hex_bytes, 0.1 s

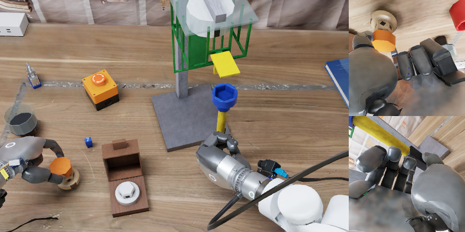R 90 781 525, 14 20 97, 99 4 -15, 19, tips -45 -146 237, -46 -176 237, -11 -127 172, 11 -127 167, 23 -134 139. L -281 819 474, 25 97 7, -26 0 96, 43, tips -76 139 221, -76 196 222, -32 148 127, -13 150 125, 2 166 111. Camera 892, -2 80 61, 100 2 0

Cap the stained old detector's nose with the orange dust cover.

800800800800800800FFF800800800800800800800800800800800800800800800800800800800800800BF6800800800800800800800800800800800800800800800
